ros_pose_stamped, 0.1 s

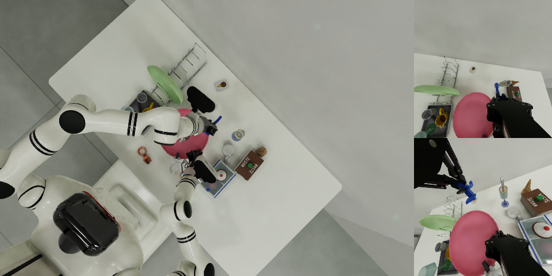R 381 -73 122, 53 24 -81, -12 -93 -35, 4. L 479 -38 269, 35 -16 -92, 4 -98 19, 11. Camera 368 -105 1354, 6 4 -100, 68 -73 1
right_pose: {position: {x: 0.3815, y: -0.0731, z: 0.1218}, orientation: {x: -0.945, y: 0.105, z: -0.265, w: 0.157}}
right_gripper: {position: 0.0045}
left_pose: {position: {x: 0.4791, y: -0.0380, z: 0.2689}, orientation: {x: 0.980, y: 0.037, z: 0.176, w: 0.091}}
left_gripper: {position: 0.0114}

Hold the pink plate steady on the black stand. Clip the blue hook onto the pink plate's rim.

right_pose: {position: {x: 0.3815, y: -0.0732, z: 0.1217}, orientation: {x: -0.946, y: 0.105, z: -0.265, w: 0.157}}
right_gripper: {position: 0.0000}
left_pose: {position: {x: 0.4905, y: -0.0572, z: 0.2483}, orientation: {x: 0.975, y: -0.026, z: 0.195, w: 0.106}}
left_gripper: {position: 0.0000}
